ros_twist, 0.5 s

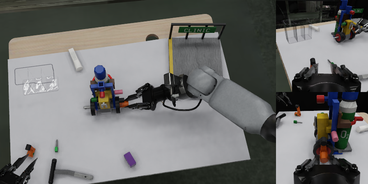R 526 14 31, 5 83 -55, 100 -6 0, 21. L 372 333 79, 70 -50 -51, -54 -84 8, 31. Camera 107 29 1270, 35 -5 -94, -14 -99 0

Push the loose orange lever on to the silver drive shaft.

right_twist: {linear: {x: 0.000, y: 0.000, z: 0.000}, angular: {x: 0.00, y: 0.00, z: 0.00}}
right_gripper: {position: 0.000}
left_twist: {linear: {x: 0.006, y: 0.039, z: -0.018}, angular: {x: 0.11, y: -0.05, z: 0.25}}
left_gripper: {position: 0.030}
